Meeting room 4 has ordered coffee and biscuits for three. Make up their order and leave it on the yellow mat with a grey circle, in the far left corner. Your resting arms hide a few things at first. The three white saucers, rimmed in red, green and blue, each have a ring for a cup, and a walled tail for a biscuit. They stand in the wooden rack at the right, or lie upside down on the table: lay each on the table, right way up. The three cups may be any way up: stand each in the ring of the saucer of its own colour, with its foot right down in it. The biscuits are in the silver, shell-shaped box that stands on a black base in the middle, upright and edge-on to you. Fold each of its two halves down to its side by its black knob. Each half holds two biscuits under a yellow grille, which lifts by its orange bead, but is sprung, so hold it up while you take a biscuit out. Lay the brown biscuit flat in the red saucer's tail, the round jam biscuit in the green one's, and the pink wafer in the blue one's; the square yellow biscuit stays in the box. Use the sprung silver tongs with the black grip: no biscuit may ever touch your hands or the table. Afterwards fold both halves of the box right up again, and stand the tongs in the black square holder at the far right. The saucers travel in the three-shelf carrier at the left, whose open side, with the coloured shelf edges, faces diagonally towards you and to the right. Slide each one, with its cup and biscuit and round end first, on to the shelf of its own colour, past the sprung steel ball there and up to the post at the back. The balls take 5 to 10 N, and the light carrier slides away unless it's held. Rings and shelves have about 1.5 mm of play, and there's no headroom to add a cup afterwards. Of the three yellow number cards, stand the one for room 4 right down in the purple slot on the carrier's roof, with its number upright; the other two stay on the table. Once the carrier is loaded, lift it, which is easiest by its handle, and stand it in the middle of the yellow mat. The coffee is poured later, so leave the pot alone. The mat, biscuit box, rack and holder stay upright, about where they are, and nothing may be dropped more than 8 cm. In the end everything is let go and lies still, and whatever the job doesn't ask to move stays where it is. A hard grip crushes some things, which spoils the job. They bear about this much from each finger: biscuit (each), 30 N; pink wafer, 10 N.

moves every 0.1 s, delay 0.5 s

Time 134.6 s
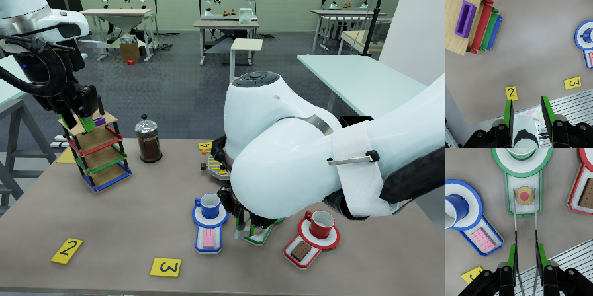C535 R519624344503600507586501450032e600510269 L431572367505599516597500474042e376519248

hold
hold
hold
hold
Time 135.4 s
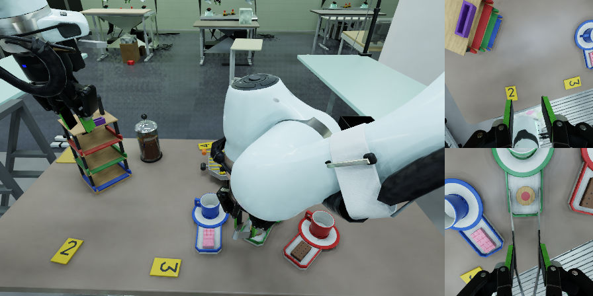C535 R519624344503600507586501450037e601510268 L431572367505599516597500475042e378518250

R498460493 L530527527496474500500
R512457508497505502500 L535531532494471500500
R526461526495509503500 L536530532495470499500
R538468542494511504500 L534529531495469498500
R536471542494511505500 L534531531495469498500
R537474541494511505500 L536532532495470498500
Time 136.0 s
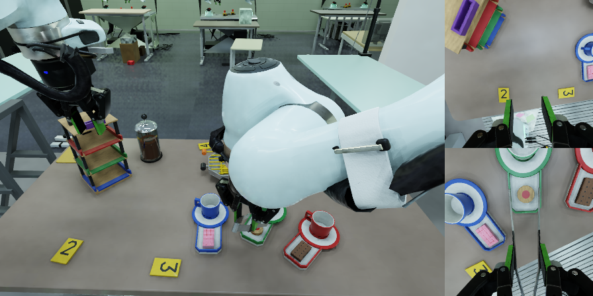C535 R519611343503600507585501448037e603510266 L440581375500599512600500505042e386514259

R539476544494512506500 L536531532496470497500
R538478545494512506500 L536530531496469496500
R537479545494512506500 L534531531496469496500
R538481545494512506500 L535532532497469496500
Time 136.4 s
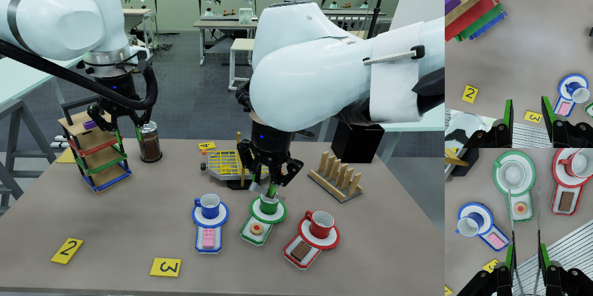C535 R532599357499600501577501436037e605510265 L452593385498600505589500545042e400510275

R538482546495512507500 L537532532498469495500
R539483547496512507500 L536531531498470495505
R539483547496512507500 L535531531498470495505
R539485547496512508500 L530526527499474496500
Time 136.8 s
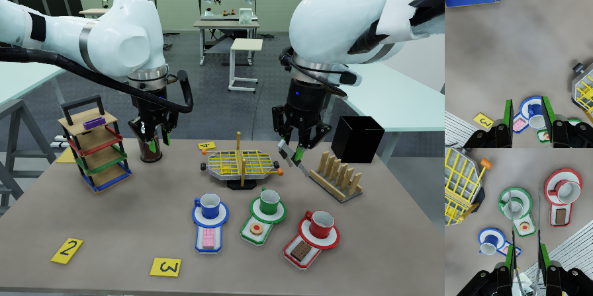C535 R549589376490599494563501422037e605510273 L466606398502600498560500580042e412513293

R539487548496512508500 L525522523500479496500
R539489548497512508500 L516512514500486497500
R538489549497512508500 L510509510500492498500
R539492549498513509500 L505503504500496499500
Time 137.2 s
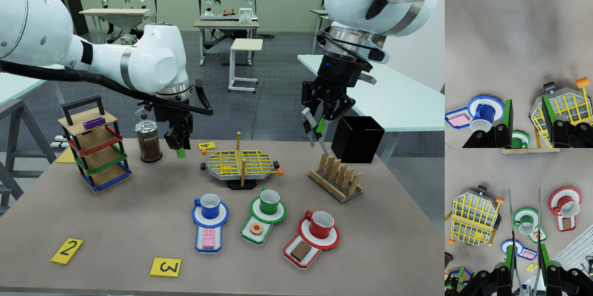C535 R566583396479597491546501411037e606511286 L480620411510600498517501598047e421519308

R540494549498512509500 L502501502
R539497549499512509500
R538498549499512509500
R533499542499511508500
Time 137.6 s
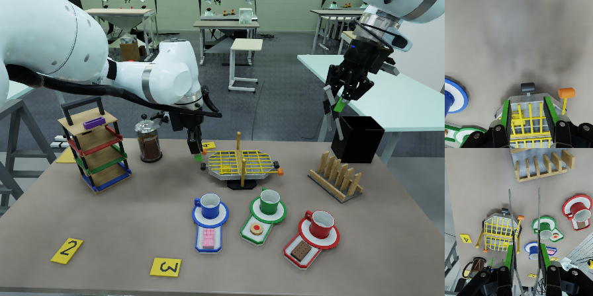C535 R586579419465593492525501403037e609516306 L488627417514599500494501600047e426524315

R528499534499508506500
R516497522500505504500
R509497514501503503500
R503497505
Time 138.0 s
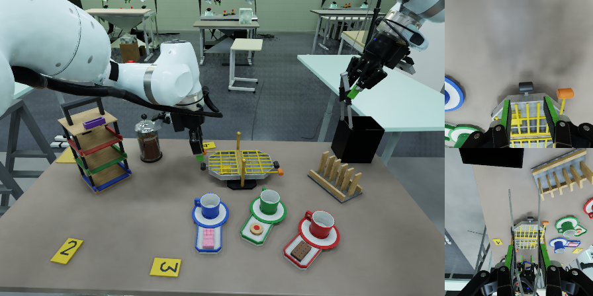C535 R603579439453588498506501400037e614526322 L488627417514599500494501600047e427524315

R500497502
R499498501
R499498501
R499498501
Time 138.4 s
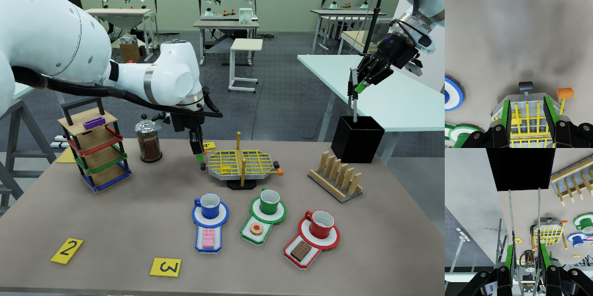C535 R610579447449586501499501400037e618533331 L488627417514599500494501600047e427524315

R499498501
hold
hold
hold
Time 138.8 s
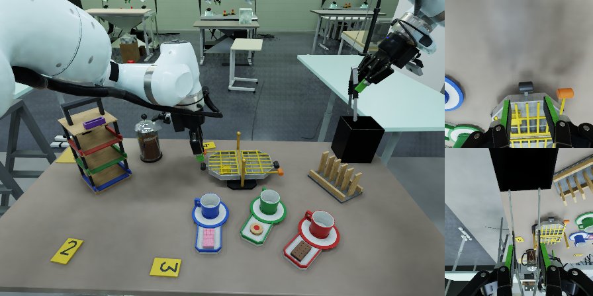C535 R610579448449586502499501400037e619534332 L488627417514599500494501600047e427524315

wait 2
R502508499
R504517499499500500500
R509535500
R511545500
R514553500
R513554500
R512546501
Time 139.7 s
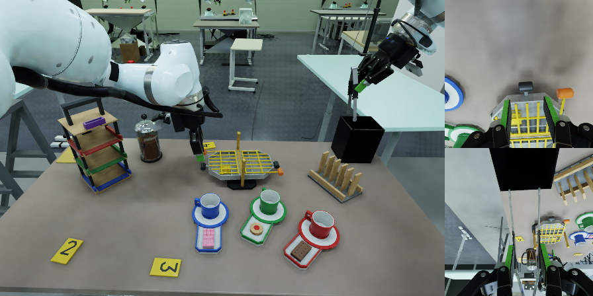C535 R611582447448585501499501400037e619534332 L488627417514599500494501600047e427524315

R510540501
R507525501
R504516500
R501506500
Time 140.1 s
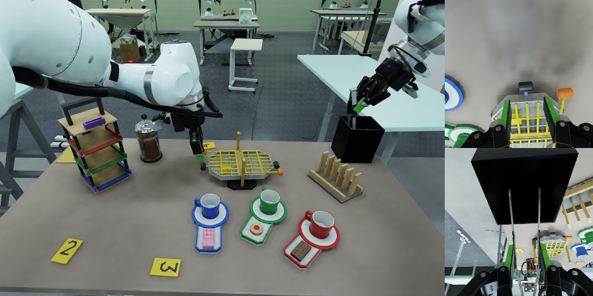C535 R617605447448586501499500400037e620535333 L488627417514599500494501600047e427524315

hold
hold
hold
hold
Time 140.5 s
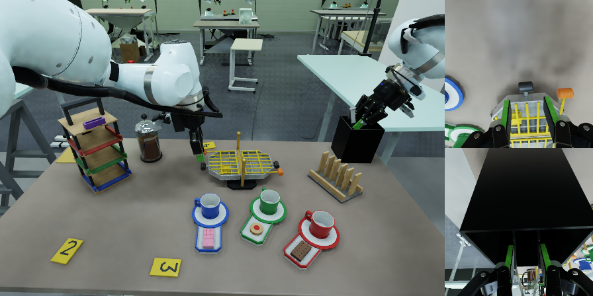C535 R619615448448586501499500400037e620537334 L488627417514599500494501600047e427524315

hold
hold
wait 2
R500500500499500500513
R501499500499500500513
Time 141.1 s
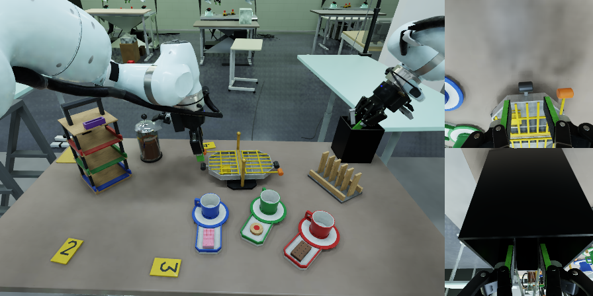C535 R619615448448586501499501400037e620537335 L488627417514599500494501600047e427524315

R501499500499500500509
hold
R503493500
R506485500
R512470499
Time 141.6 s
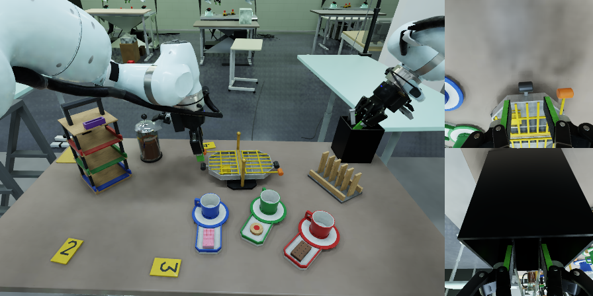C535 R619615448448586501499500400050e620537335 L488627417514599500494501600047e427524315

R516462498
R503454495500500498500
R489453491500499496500
R464459485500499493500
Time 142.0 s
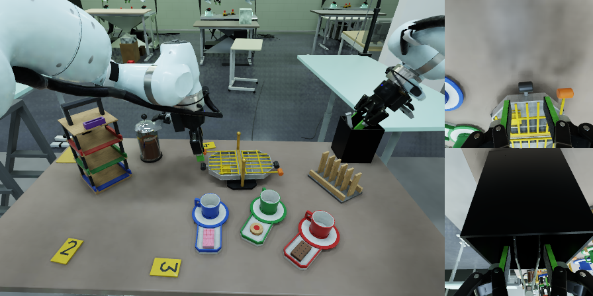C535 R620612448448586501499500400050e621537335 L488627417514599500494501600047e427524315

R453466481500499492500
R444484478500499491500
R442496479500499491500
R443512479500499491500
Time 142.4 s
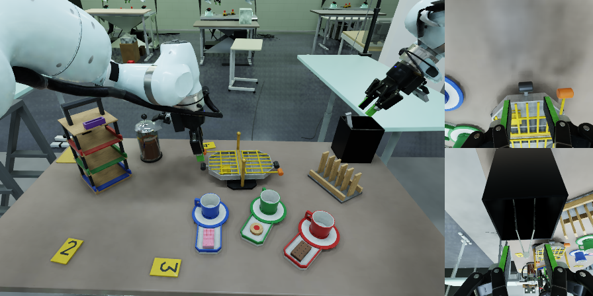C535 R621594446450587501500501400050e620534331 L488627417514599500494501600047e427524315

R444518480501500491500
R447527479501500491500
R449532480501499491500
R456540483501499492500
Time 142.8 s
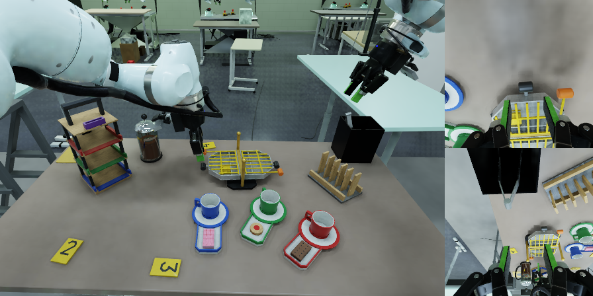C535 R599585438461592499502500400050e611524321 L488627417514599500494501600047e427524315

R459544486501500493500
R464548487501500494500
R466550488501499494500
R473544492501499495500
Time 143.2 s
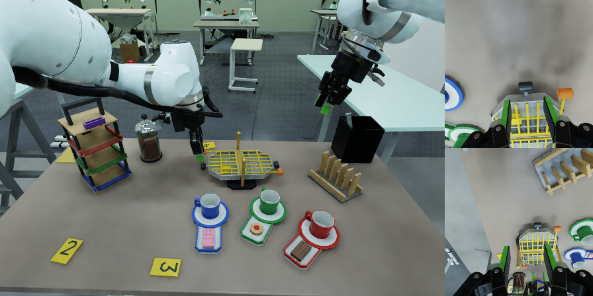C535 R573597429475597499504500400050e603519312 L488627417514599500494501600047e427524315

R478536494501500496500
R487521496
R492513497
R498505499
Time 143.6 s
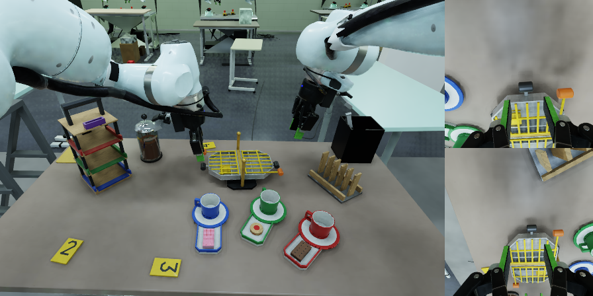C535 R557617423484599500506501400050e598519312 L488627417514599500494501600047e427524315

hold
hold
hold
R498507500 L501507500
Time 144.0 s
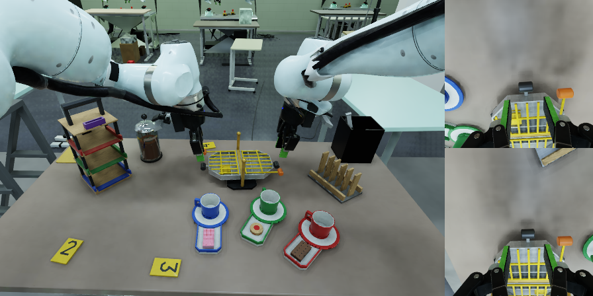C535 R552626422486599500506501400050e595521314 L488627417514599500494501600047e427524315

R497515500 L501515501501501501500
R496527500 L503527501
R495532500499500500500 L503532501
R496525500 L503525501
R497516501 L503515501
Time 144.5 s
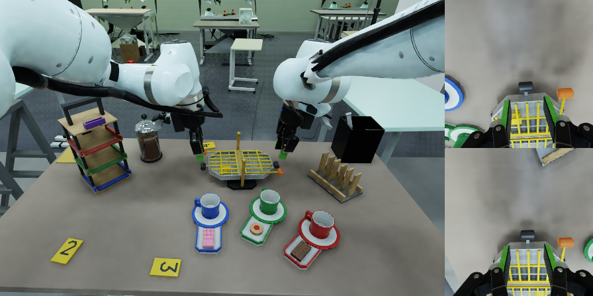C535 R552628421486599500505501400050e594521315 L488628417514599500494501600047e428525316

R498504501500500500460 L502504500500501499460
R499501500500500500460 L500501500500501499460
R499500500500500500460 L500500500500500500460
R500500500500500500464 L500500500501500500467
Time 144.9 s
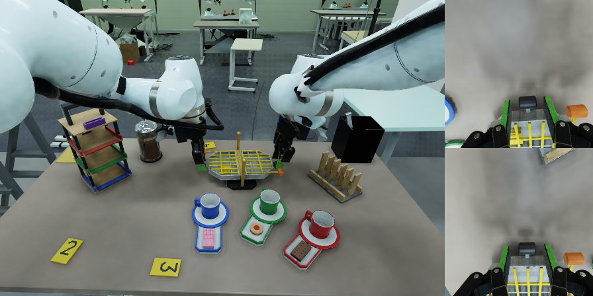C535 R550639421487599499505500400050e593523318 L489640418513599501495500600047e430527319

R500500501500500500474 L501500500501500500475
R500500501500500500475 L501500500501500500475
R500500501500500500475 L501500500500500500475
hold
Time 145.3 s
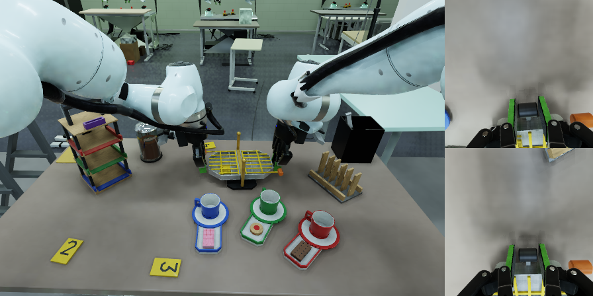C535 R550640421487599499505500400025e592524319 L489640418514599500495500600025e430528319

R500491501500500502490 L501491500500500499490
R500482501500500503490 L501482500500500497490
R496463500500500506490 L505463500500500494490
R491452499500500507490 L509452500500500492490
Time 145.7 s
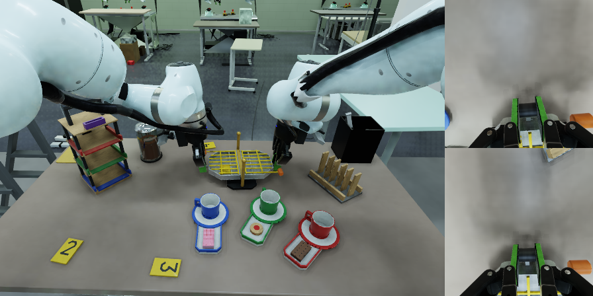C535 R550639421486599499505500400025e593524318 L489640418514599501495500600025e429527319

R481450498500500508490 L518451500500500492490
R475456497500500508490 L524457500500500492490
R467464497499500508490 L532465501500500493490
R461467496499500508490 L538467501500501492490
R459476496499500507490 L540476501499501493490
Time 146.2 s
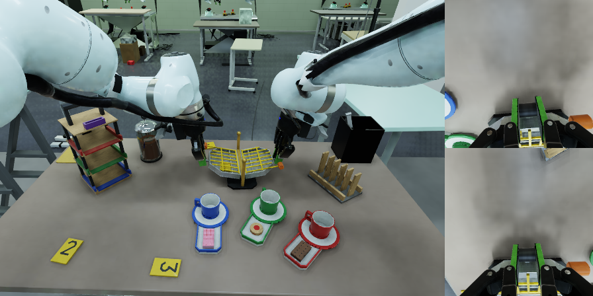C535 R549627421480598499505500400025e594522315 L490628418520598502495499600025e427525317

R460484496499500506490 L539484501499501494490
R471493497499499504490 L528492500499500496490
R479497498499499503490 L520496500499500497490
R492500499 L507499499
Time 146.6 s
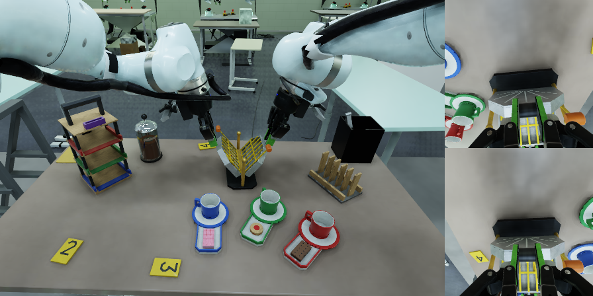C535 R535609420468595499505501400025e595520312 L505610419532595503495499600025e427524315

R498501499 L503500499
R497501499
R497501499
R497501499
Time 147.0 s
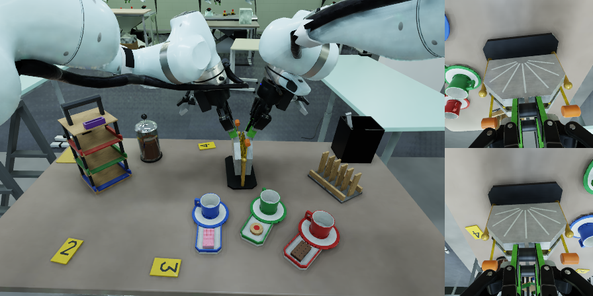C535 R524606420463593498506500400025e593520312 L515607419537593503495499600025e429525316

R497501499
R497501499
R497501499
R497501499
R497501499
R497501499
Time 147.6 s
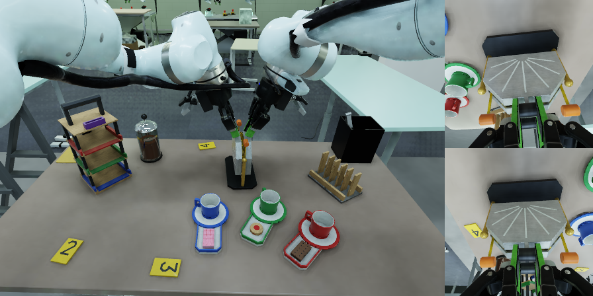C535 R524606420463593498506500400025e593520312 L515607419537593502495499600025e430526316

R497501499
R497501499
R497500499500500501523 L501500499500500500523
R497500499500500501523 L501499499500500500523
R498500499500500500523 L501499499500500500523
R501500499500500499515 L498499502501500500515
R504493500500500500505 L492493504501499501505
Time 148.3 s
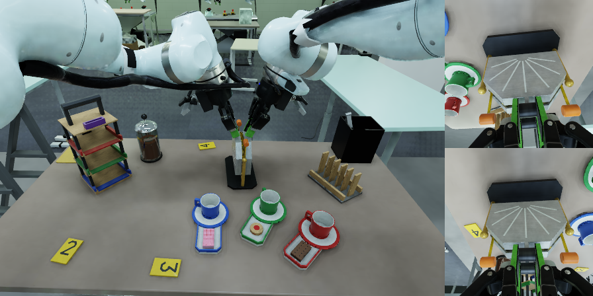C535 R524606420463593498506500400025e593520312 L515607419537593502495500600025e430526317

R506487499 L492486501
R511475499 L487472500
R513468499 L482464502
R511474499 L472476523499497504500
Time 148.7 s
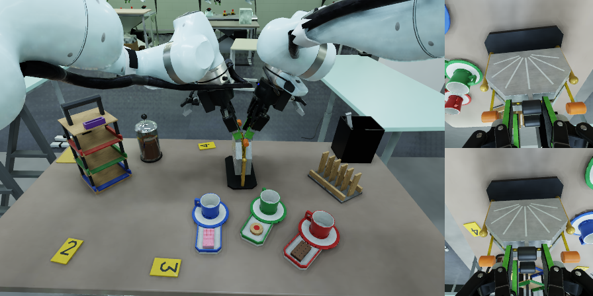C535 R523606420463593498506500400048e593520312 L516606419538593502495500600048e430525316

R508485499 L468493541499494507500
R503497500 L470519552499493508500
L475530548499493507500
L477537542499493507506
